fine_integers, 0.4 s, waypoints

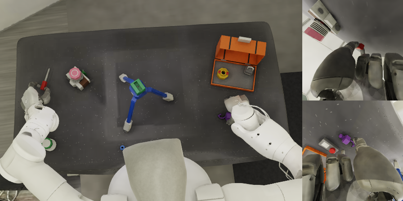R 350 -334 62, -17 -12 -98, -97 21 15, 51, tips -53 -67 198, -50 -127 197, -23 -77 97, -4 -81 91, 15 -88 82. L 556 453 39, 55 -23 -80, 41 91 2, 15, tips -41 85 194, -40 109 194, -21 75 100, -1 76 94, 18 83 84. Camera 75 26 1538, 24 -2 -97, -10 -100 0
35031,-33355,6214,18542,-22637,-218,5134,-5296,-6687,19845,-4964,-12663,19738,-2312,-7749,9686,-358,-8057,9078,1541,-8762,8194,55641,45287,3889,5313,24500,-1501,1505,-4085,8532,19404,-4026,10870,19363,-2054,7528,10045,-98,7602,9434,1817,8276,8442

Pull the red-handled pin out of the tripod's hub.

35021,-33353,6207,18541,-22621,-202,5289,-5288,-6717,19843,-4938,-12598,19730,-2312,-7749,9686,-358,-8057,9078,1541,-8762,8194,55877,45740,2978,5198,24416,-1291,0,-4082,8527,19406,-4024,10866,19360,-2056,7531,10041,-100,7605,9430,1817,8276,8442
